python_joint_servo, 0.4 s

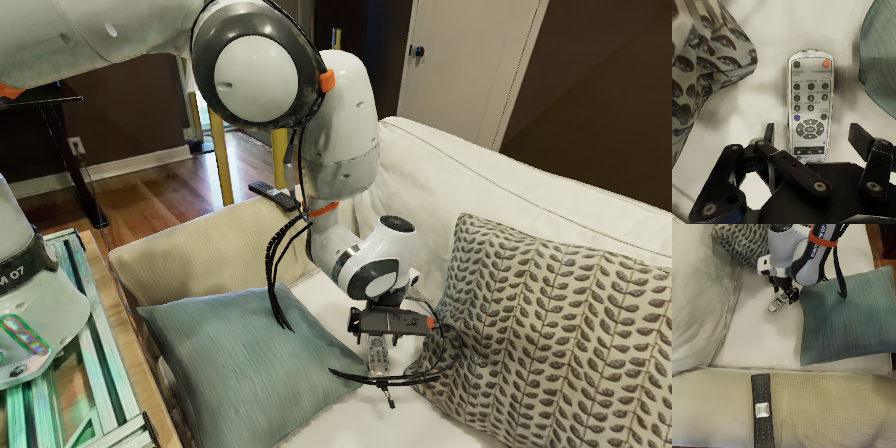R joints -25 73 4 -94 -20 166 -54, 539 -193 166, -3 -1 -100, -75 66 1, 79. Camera 114 -491 843, 56 61 -56, 76 -65 5
arm.servo_j([-0.440, 1.283, 0.067, -1.633, -0.345, 2.898, -0.940])
arm.gripper.move(0.079)

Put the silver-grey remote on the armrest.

arm.servo_j([-0.467, 1.318, 0.091, -1.600, -0.365, 2.914, -0.966])
arm.gripper.move(0.039)
